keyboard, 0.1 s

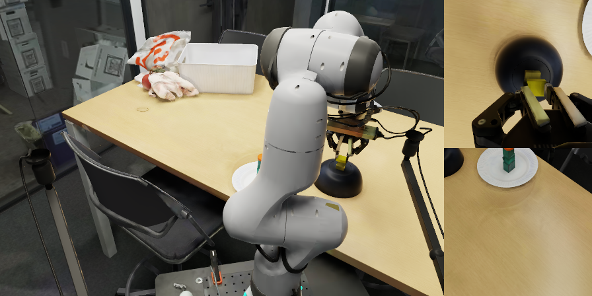R 403 736 992, -1 100 0, -89 -1 45, 31. Camera 842, 0 57 82, 100 1 0

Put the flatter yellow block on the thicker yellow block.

> f1 x31
